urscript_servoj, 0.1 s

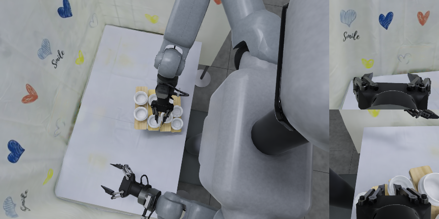R joints 45 28 -113 134 56 -24 -12, 240 -46 179, 0 56 -83, 100 1 1, 23. L joints 99 -73 -33 -129 -10 18 1, 408 209 214, 94 -15 -30, -16 -99 -2, 89. Camera 198 60 1029, 4 -19 -98, -98 -19 0
servoj([0.7897, 0.4874, -1.9639, 2.3445, 0.9717, -0.4146, -0.2144]) # right
rq_move(190) # right
servoj([1.7202, -1.2800, -0.5763, -2.2459, -0.1782, 0.3160, 0.0217]) # left
rq_move(0) # left

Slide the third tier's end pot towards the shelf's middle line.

servoj([0.7803, 0.5155, -1.9732, 2.3324, 0.9837, -0.3903, -0.2024]) # right
rq_move(255) # right
